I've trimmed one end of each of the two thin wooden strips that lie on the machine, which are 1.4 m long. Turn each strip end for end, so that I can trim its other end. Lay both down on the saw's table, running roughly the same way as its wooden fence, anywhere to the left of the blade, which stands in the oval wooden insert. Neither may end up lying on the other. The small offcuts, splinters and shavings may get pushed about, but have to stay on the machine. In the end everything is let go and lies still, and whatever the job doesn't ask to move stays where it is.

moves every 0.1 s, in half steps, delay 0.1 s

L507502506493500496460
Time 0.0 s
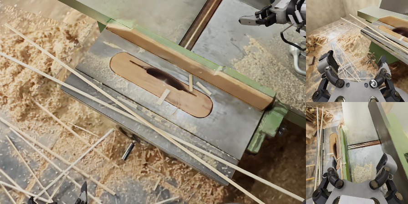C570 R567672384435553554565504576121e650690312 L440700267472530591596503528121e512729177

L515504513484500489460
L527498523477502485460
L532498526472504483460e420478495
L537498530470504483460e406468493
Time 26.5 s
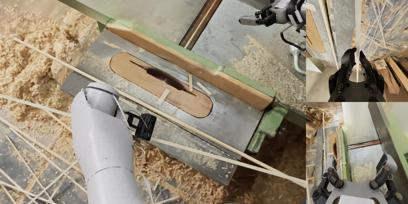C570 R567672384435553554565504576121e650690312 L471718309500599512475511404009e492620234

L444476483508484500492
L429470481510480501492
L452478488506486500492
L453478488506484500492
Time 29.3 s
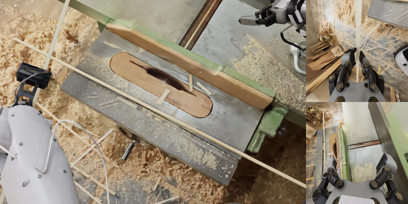C570 R567672384435553554565504576121e650690312 L422682311469586540592538489009e485611220

L490470518517466486492
L494468521517468484492
L494468521515468484492e484514499
L494468521515468484492e484516499
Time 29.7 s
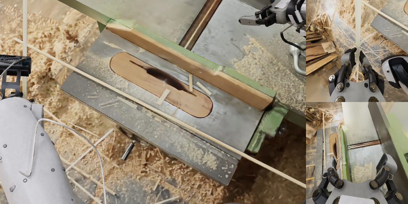C570 R567672384435553554565504576121e650690312 L420677314468585542595529513009e484612220

L498470522518468482492
L498470520518468482492
L499470518516468482492
L499470518514468481492
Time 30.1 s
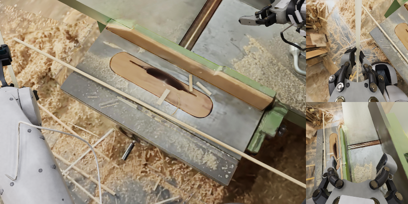C570 R567672384435553554565504576121e650690312 L419670318468584545590512541009e482614221

L501472519514470481492
L507474519514470481492
L510476516514468481492
L516480515513470479492
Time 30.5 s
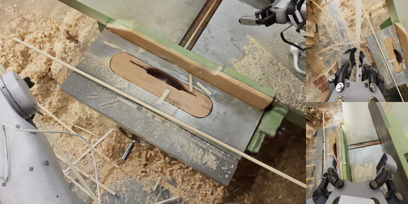C570 R567672384435553554565504576121e650690312 L419665320469584545580498559009e482616223

L521482513511470478492
L533490510507470477492
L544498507504472474492
L558516503499480475492e501502504
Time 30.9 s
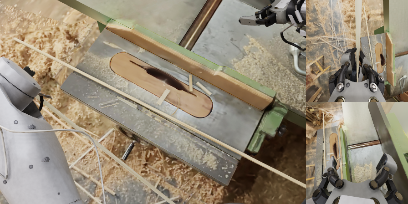C570 R567672384435553554565504576121e650690312 L424662322473586544563481576009e483617225

L565528500494484477492e500500500
L565530500494488479492
L559534499492492485492
L561542497489494488492
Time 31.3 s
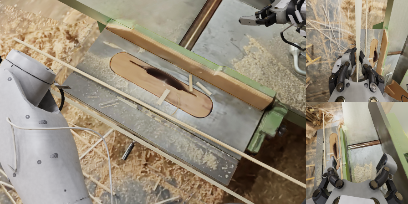C570 R567672384435553554565504576121e650690312 L437668321482591537549476584009e484617226

L563544498489496488492
L546532499494498492492
L542534498493498494492
L550540494492498493492
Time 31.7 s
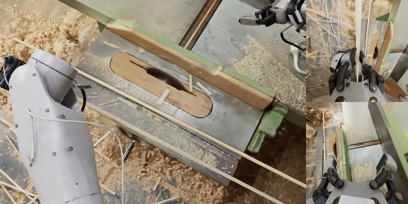C570 R567672384435553554565504576121e650690312 L446676320486594531545478587009e485616226

L559548492490500493492
L545534497493500494492
L543534496493500496492
L548544493491500495492
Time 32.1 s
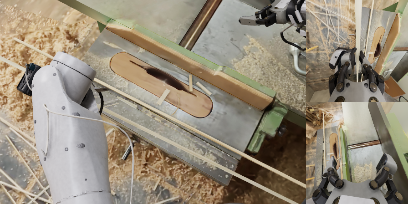C570 R567672384435553554565504576121e650690312 L454683319490596526543480588009e486616226

L561554491490502493492
L542538494492500493492
L540538491491500495492e519496512
L547546489491500495492e523494513
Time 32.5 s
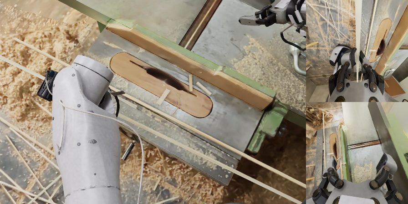C570 R567672384435553554565504576121e650690312 L464691318494598521542484589009e487616228

L553554484490502497492
L534536489492502498492
L540536491493502496492
L547546489493500496492e525500516
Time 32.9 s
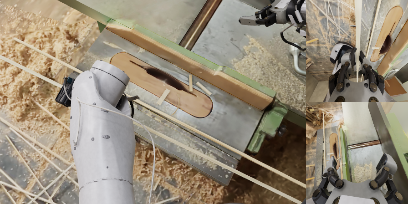C570 R567672384435553554565504576121e650690312 L472699316496599516543487590009e490616230

L557558484489502495492e529500521
L534538485492502500492
L533538487494500498492
L544548484492500498492
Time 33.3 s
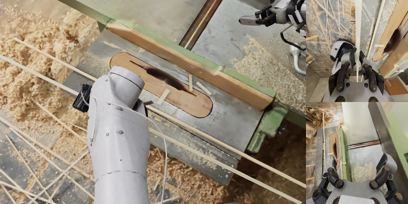C570 R567672384435553554565504576121e650690312 L481708313498599511543491590009e494616233

L556556481489502497492e532508524
L541540487493502496492e537502522
L531540486494502500492
L534546483494502500492
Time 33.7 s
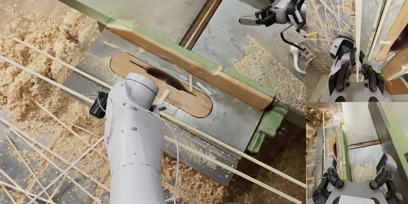C570 R567672384435553554565504576121e650690312 L490717311501600506544494590009e498617236

L550556479490502497492
L538542484493502496492
L528538490e524510518
L523538492496500499492e524510518
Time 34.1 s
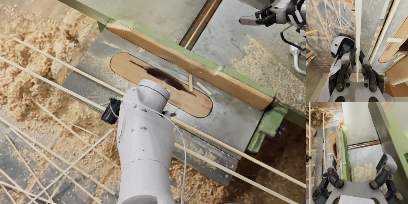C570 R567672384435553554565504576121e650690312 L497725308503600503544497590009e500620239

L519538487493500502492
L515530492
L512524493
L512522493
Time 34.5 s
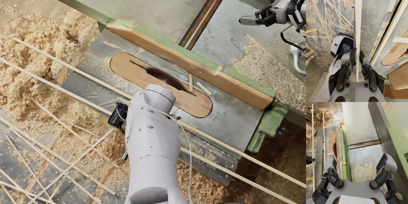C570 R567672384435553554565504576121e650690312 L500731307502600500544499590009e503622241

L512520495499502498492
L512516495
L507512496
L505512497
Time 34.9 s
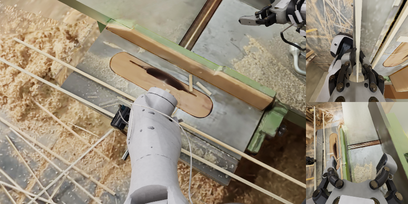C570 R567672384435553554565504576121e650690312 L502734306503600500545499589009e503623242

L505516497
L505514497
L502510499498500499520
L502504499498500499520
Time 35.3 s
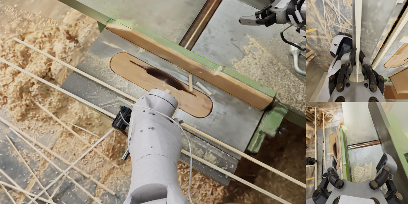C570 R567672384435553554565504576121e650690312 L502736306503600500545499589011e503624242

L500502500498500499516
hold
hold
hold
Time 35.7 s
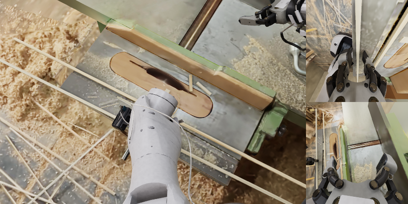C570 R567672384435553554565504576121e650690312 L502736306504600499545499589027e503624242

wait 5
L496472493
L493444488
L476418468502498501540
L466408446502500501540
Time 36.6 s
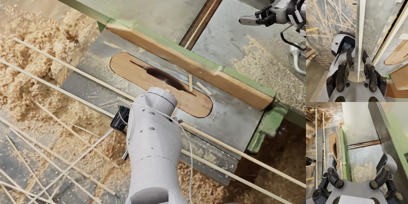C570 R567672384435553554565504576121e650690312 L501730303504600498545500589033e503619239

L453416426502500501540
L449426418502500501540
L468458447500498500540
L490484484502498501536e507482483
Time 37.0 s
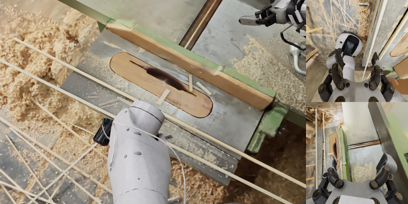C570 R567672384435553554565504576121e650690312 L493715290503600499545500589093e500606226

L502500499500500500520e510496501
L501498498500500500508
hold
hold
